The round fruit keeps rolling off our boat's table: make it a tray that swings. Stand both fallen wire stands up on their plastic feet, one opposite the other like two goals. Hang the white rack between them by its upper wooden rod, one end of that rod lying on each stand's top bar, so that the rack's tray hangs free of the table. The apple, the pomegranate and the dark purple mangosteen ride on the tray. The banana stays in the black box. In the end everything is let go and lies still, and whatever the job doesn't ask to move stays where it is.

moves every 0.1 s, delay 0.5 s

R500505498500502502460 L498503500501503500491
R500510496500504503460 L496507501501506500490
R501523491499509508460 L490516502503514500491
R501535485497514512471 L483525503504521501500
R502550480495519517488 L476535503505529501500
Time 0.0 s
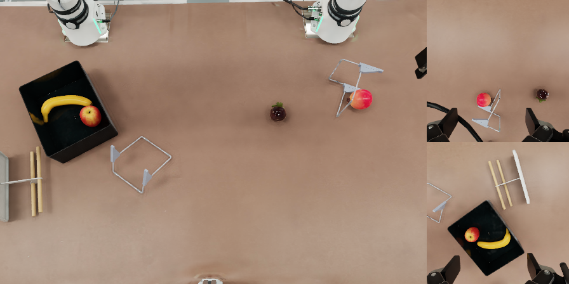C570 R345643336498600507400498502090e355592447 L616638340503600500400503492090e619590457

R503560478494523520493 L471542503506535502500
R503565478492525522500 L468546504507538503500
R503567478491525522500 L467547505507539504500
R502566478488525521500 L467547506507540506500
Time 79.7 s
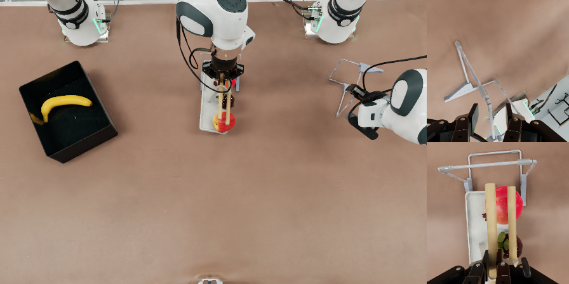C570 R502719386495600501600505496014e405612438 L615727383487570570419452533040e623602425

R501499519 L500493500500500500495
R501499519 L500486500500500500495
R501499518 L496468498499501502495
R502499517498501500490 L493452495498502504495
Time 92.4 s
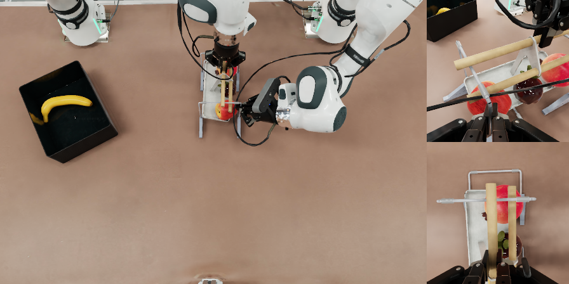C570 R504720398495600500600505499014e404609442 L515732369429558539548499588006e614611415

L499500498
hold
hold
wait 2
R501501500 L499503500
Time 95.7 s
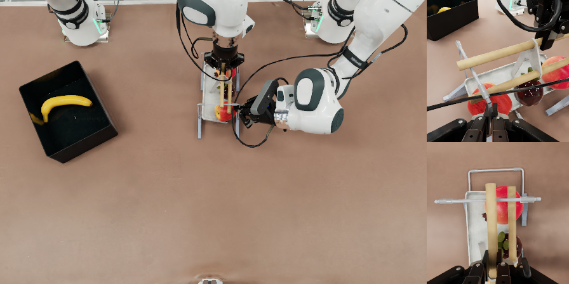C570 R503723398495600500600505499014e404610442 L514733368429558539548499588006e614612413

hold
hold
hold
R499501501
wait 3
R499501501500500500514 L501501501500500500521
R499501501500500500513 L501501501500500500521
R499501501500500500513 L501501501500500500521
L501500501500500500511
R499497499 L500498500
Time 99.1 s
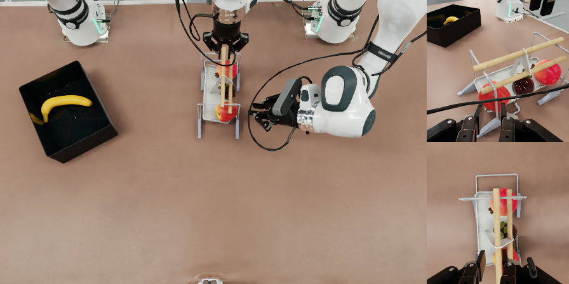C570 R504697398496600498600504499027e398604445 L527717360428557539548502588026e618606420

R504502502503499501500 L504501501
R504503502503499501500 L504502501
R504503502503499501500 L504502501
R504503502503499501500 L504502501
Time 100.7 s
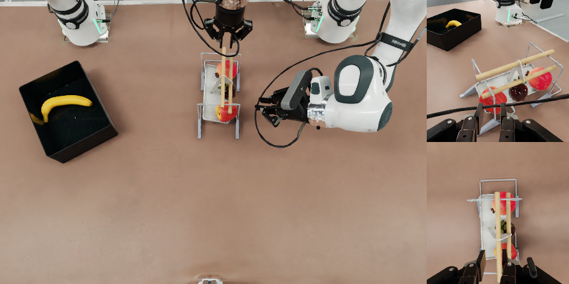C570 R505686398495600501600505499027e399605445 L530708360429558539548500588026e619602426

R498499500
R498499501
R498499501
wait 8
R499502500
hold
hold
hold
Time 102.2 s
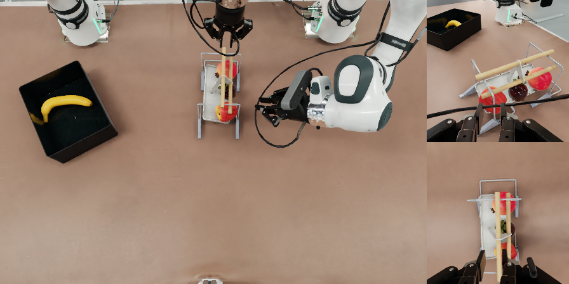C570 R505685398495600501600505499027e399605445 L530708360429558539548499588026e619602426

hold
hold
hold
hold
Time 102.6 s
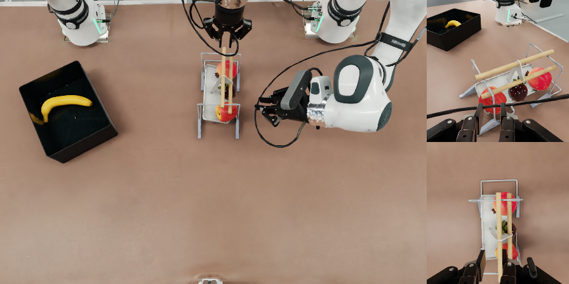C570 R505686398494600501600506499027e398604445 L530708360429558539548499588026e619602426

done
